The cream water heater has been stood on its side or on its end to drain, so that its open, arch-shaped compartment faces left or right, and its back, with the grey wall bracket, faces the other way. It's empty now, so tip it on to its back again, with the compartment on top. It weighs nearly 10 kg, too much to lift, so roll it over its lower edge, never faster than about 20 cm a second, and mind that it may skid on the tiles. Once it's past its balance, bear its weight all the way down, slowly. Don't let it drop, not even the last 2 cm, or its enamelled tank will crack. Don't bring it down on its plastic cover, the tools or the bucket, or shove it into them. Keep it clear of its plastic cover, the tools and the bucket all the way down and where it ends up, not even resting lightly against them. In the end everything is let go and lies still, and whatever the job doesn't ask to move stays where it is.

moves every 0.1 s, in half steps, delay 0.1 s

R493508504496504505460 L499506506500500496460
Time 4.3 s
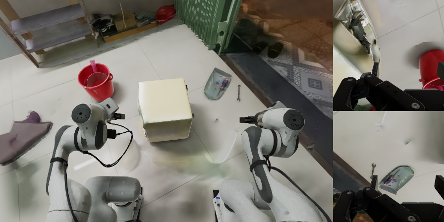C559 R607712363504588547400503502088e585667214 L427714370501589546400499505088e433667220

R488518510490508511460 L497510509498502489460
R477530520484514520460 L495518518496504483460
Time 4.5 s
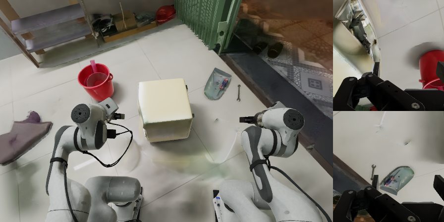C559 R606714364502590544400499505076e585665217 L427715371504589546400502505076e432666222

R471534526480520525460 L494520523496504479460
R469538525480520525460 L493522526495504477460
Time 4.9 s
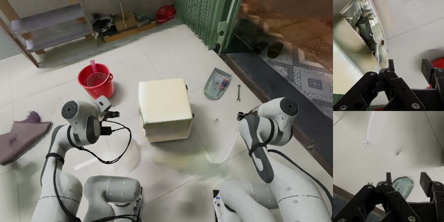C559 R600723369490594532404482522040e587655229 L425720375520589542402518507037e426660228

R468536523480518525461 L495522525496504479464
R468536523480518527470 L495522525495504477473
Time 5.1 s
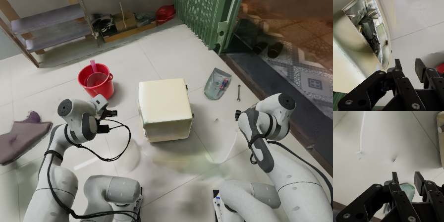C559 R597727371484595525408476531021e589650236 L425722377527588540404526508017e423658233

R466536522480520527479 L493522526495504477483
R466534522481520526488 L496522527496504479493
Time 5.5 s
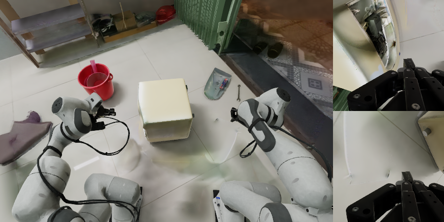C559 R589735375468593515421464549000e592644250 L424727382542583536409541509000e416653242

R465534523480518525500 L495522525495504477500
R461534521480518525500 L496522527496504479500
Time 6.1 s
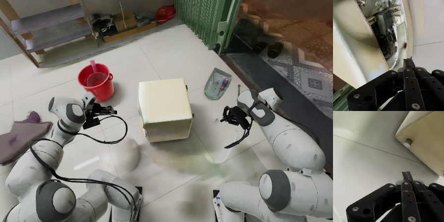C559 R578747381444583505446459574000e594640270 L423735389562572530423563508000e407649259

R459532517481520526500 L499522524496504479500
R459532517481518526500 L499522524496504476500
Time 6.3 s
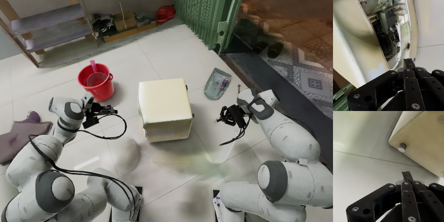C559 R573750382436577504456460581000e594640277 L423737391568568528428569508000e405649265

R457530518481518526500 L500524526496504476500
R458530516481520526500 L502526525496504479500
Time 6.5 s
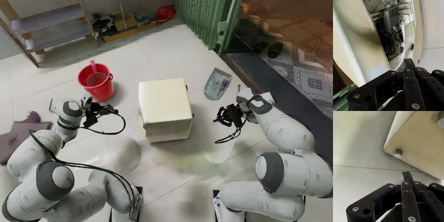C559 R569754384430571503466462586000e594641283 L423740394574562526435575508000e404648272

R458530516481520526500 L505524526496504479500
R455528512481520526500 L506522524495504477500
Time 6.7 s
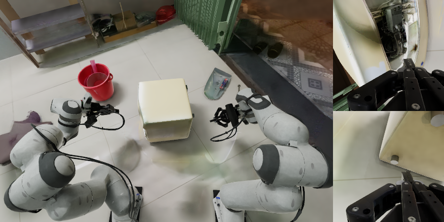C559 R564757385423564504477466591000e594641289 L424742396579556524441580507000e402648279

R455528512480520525500 L505524523495504477500
R454528510480520525500 L507526522496504479500
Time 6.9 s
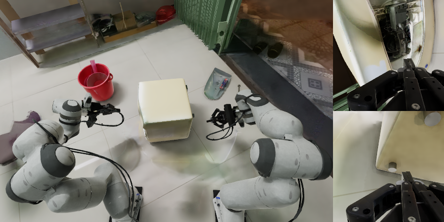C559 R559760386418557505487472595000e593643294 L425745398584550521447585506000e398650284

R456524509484518523500 L509522521496502479500
R471516507491512515500 L503514512497502488500
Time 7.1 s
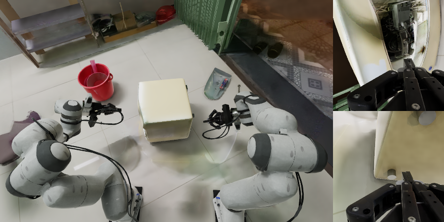C559 R555763387414550508496478597000e593644299 L427747400588543520455589505000e392654287

R476510504493510512500 L502510511499502491500
R476506504492510513500 L507508507496502491500
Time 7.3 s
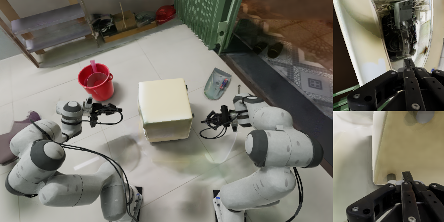C559 R552763387412546510500480598000e592645301 L426748401589541519457590505000e388657289

R477512501492508513500 L510512508497502488500
R481512503492508510500 L504510507499502491500
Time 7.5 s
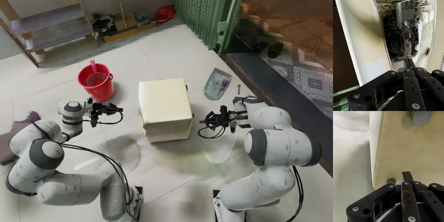C559 R550765387410543511504484599000e592645303 L428749402591537518462592504000e385660290

R486506504495506508500 L502506506498500494500
R487504501495506508500 L506504506
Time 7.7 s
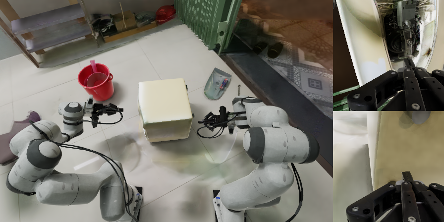C559 R548765387409540512507486599000e592646305 L428750402592535518464593504000e383661291

R486506500495506508500 L506504506500502496500
R486508500494506506500 L506506506498502494500
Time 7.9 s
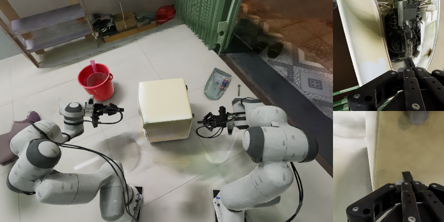C559 R547766387408538514510488599000e592646306 L429750403592534518465593504000e382663291

R486506500496504505500 L503506505497502492500
R491502501 L501504502
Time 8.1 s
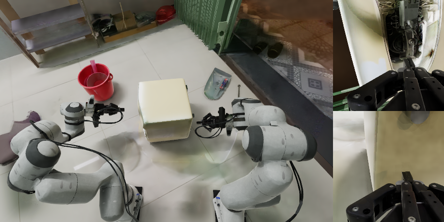C559 R546766387408537514511490599000e591646306 L430751403593531517468595503000e381664292

hold
hold
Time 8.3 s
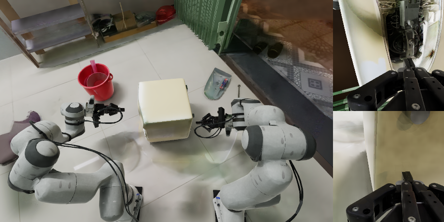C559 R545767387408536514512490599000e591646307 L429751403594531517468595503000e380665292

hold
R488506500
R477510498
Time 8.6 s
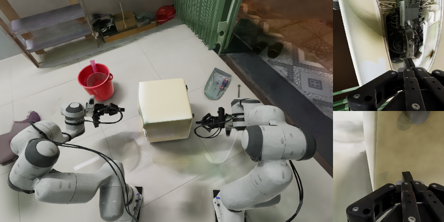C559 R545767387408536515512490599000e591647307 L429751403594531517468595503000e380665292

R472512497
R475510497
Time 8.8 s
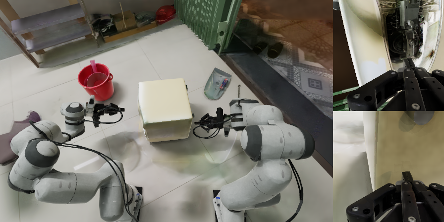C559 R541768387408536514511490599000e590647307 L429751403594531517468595503000e380665292

R480504499
R481504496
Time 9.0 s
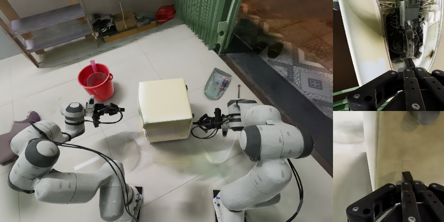C559 R541768387408536515512490599000e590647308 L429751403594531517468595503000e380665292

R476502496
R472502494
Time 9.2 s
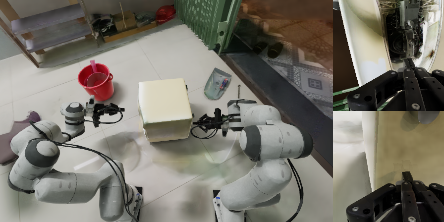C559 R541769387408536516513490599000e590647308 L429751403594531517468595503000e380665292

R470500493
R468500492
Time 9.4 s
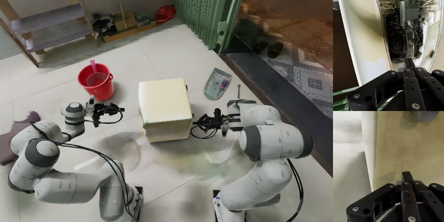C559 R540769387408537516513490599000e590647308 L429751403594531516468595503000e380665292

R466498491
R466496491
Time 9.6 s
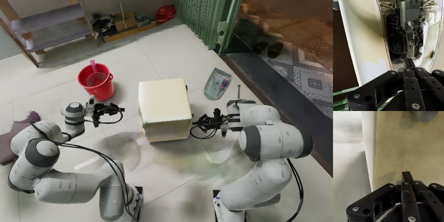C559 R540769387408537516513490599000e589647308 L429751403594531516468595503000e380665292

R466496491
R464496492
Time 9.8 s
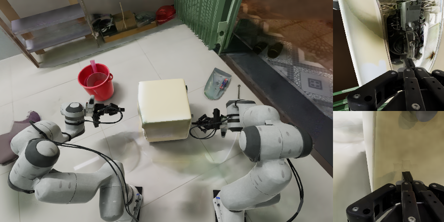C559 R539769387408537516513490599000e589647307 L429751403594531516468595503000e380665292

R464494492
R500500500500500500500
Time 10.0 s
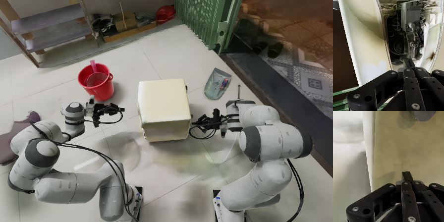C559 R539769387408537516513490599000e589647307 L429751403594531516468595503000e380665292

hold
R491500497
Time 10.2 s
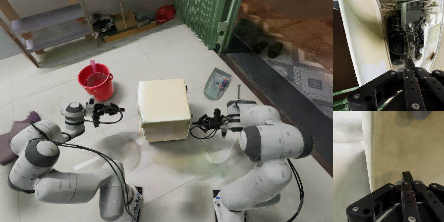C559 R539769387408537516513490599000e589647307 L429751403594531516468595503000e380665292

hold
hold
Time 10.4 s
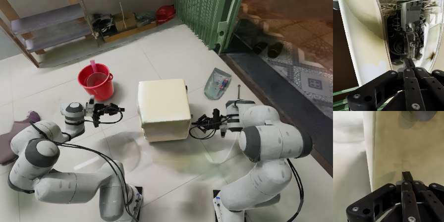C559 R539769387408537516513490599000e589647307 L429751403594531516468595503000e380665292

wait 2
R497498502
R495498503
R489498502
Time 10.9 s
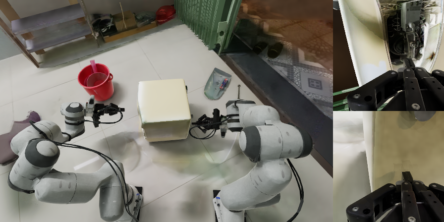C559 R538769387408537516513490599000e589647307 L429751403594531516468595503000e380665292

R486500500
R481498496
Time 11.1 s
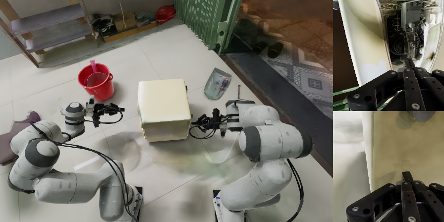C559 R538769387409537517514490599000e589647307 L429751403594531516468595503000e380665292

R475498495
R468496492
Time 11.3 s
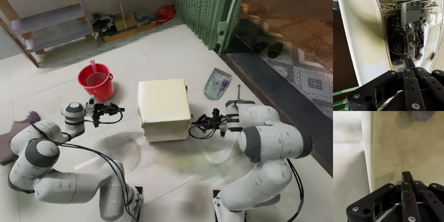C559 R538769387409538517514490598000e589647307 L429751403594531516468595503000e380665292

R463496491
R456496488499498503500
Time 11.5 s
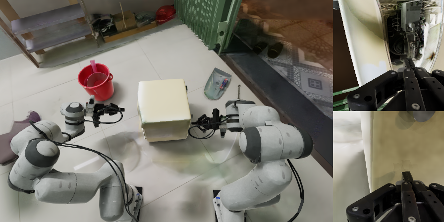C559 R538769387409538518515490598000e589646306 L429751403594531516468595503000e380665292

R455496486499500503500
R500500500500500500500
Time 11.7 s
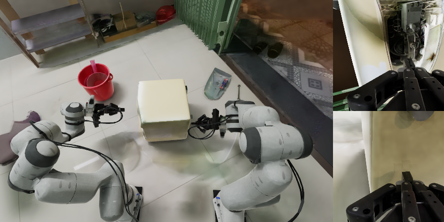C559 R537769387409538518516490598000e589646306 L429751403594531516468595503000e380665292

R500500500500500500500
R511498510
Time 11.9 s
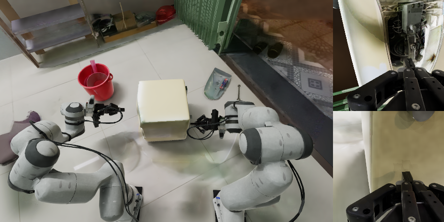C559 R538769387409538518516490598000e589646306 L429751403594531516468595503000e380665292

R505502504
R504502502
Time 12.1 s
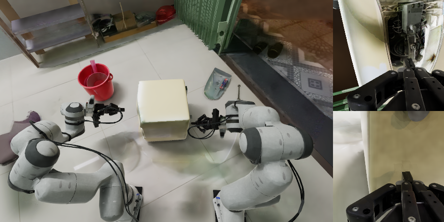C559 R538769388409538519516490598000e589646306 L429751403594531516468595503000e380665292

hold
hold
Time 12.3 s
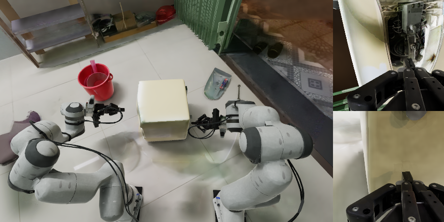C559 R538769387409537518516490598000e589646306 L429751403594531516468595503000e380665292

hold
R496500498
R492500498
R489500498
R486500497
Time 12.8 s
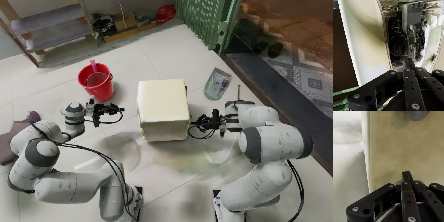C559 R537769387409537518515490598000e589646306 L429751403594531516468595503000e380665292

R488500496
R487498494
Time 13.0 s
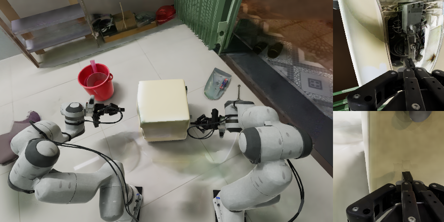C559 R537769387409537518516490598000e589646306 L429751403594531516468595503000e380665292

R483496492
R480496491
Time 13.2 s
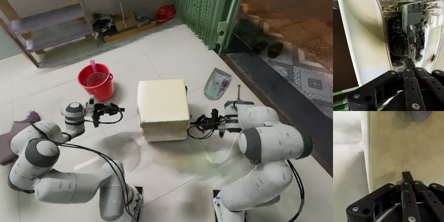C559 R537769387409538519516490598000e589646306 L429751403594531516468595503000e380665292

R479496490
R478496488
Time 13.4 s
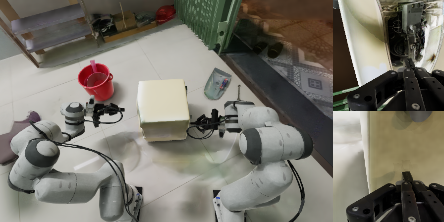C559 R537769387410538519517490598000e589646305 L429751403594531516468595503000e380665292

R477496486499500503500
R476496485
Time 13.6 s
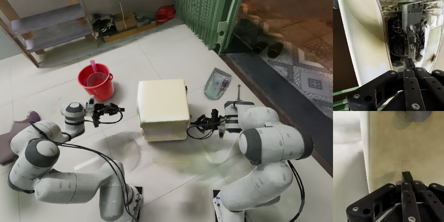C559 R537769387410538520518490598000e589646305 L429751403594531516468595503000e380665292

R473496484
R474496486500498500500
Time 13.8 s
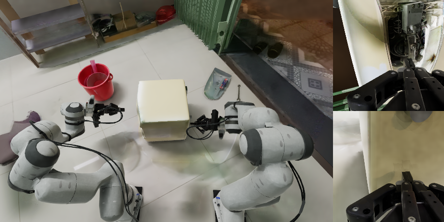C559 R536769386410538521518490598000e589646305 L429751403594531516468595503000e380665292

R474496486
R472496487500500500500
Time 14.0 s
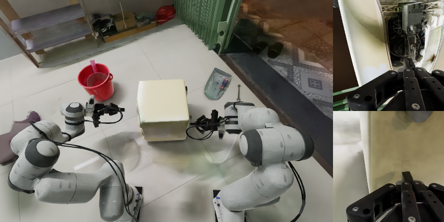C559 R536769386410538522519490598000e588645304 L429751403594531516468595503000e380665292

R471496485
R472496487
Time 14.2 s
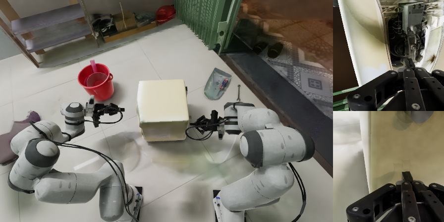C559 R536769385411539523520489597000e588645303 L429751403594531516468595503000e380665292

R472498487499498503500
R472498487
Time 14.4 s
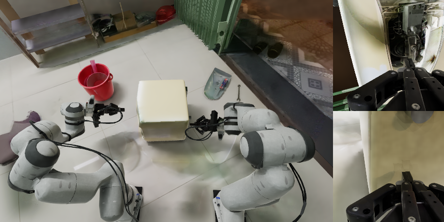C559 R535769385411538523520490597000e588645302 L429751403594531516468595503000e380665292

R471498488499500503500
R470498486
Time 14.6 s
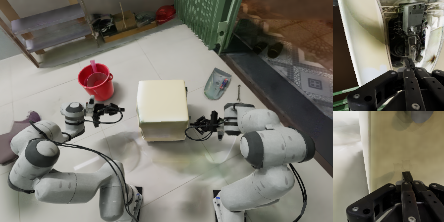C559 R535769385411538524521490597000e588645302 L429751403594531516468595503000e380665292

R470498486
R470496486498498501500
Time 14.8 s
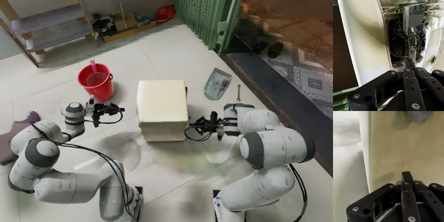C559 R535769384411538524522490597000e588645302 L429751403594531516468595503000e380665292

R471496488
R471496488500500500500
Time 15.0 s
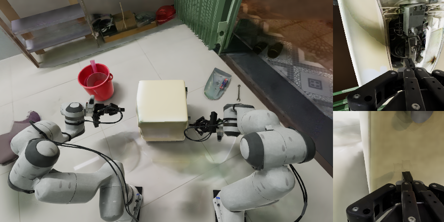C559 R534769384411538525522490597000e588644301 L429751403594531516468595503000e380665292

R471496488
R471496488
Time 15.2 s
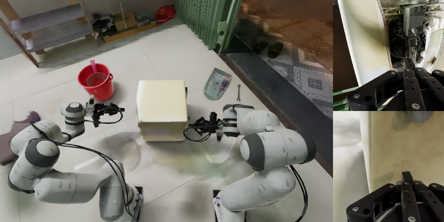C559 R534769383411539526523490597000e588644300 L429751403594531516468595503000e380665292

R471498488499498503500
R471498488
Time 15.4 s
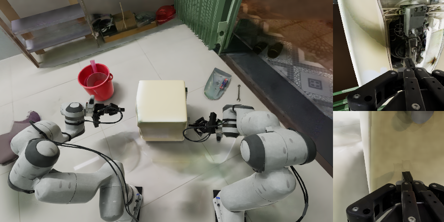C559 R533769383411538526524490597000e588644300 L429751403594531516468595503000e380665292

R471498488499500503500
R470496486
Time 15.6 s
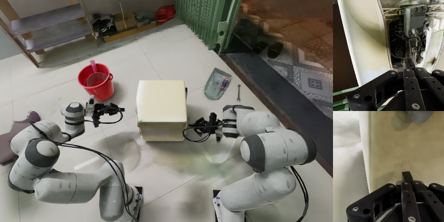C559 R533769383412538527525490596000e588644300 L429751403594531516468595503000e380665292

R470496486
R471496488500498500500
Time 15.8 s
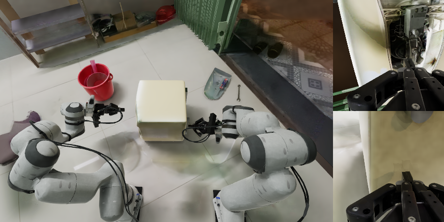C559 R532769382412538527525490596000e588644299 L429751403594531516468595503000e380665292

R472496490
R472496490499500503500
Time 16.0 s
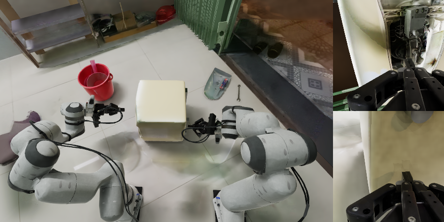C559 R532769382412539528526490596000e588644298 L429751403594531516468595503000e380665292

R471496488
R471496488
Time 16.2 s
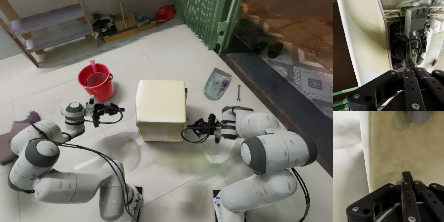C559 R532769381412538529527490596000e588643298 L429751403594531516468595503000e380665292

R471496488500498500500
R472496490
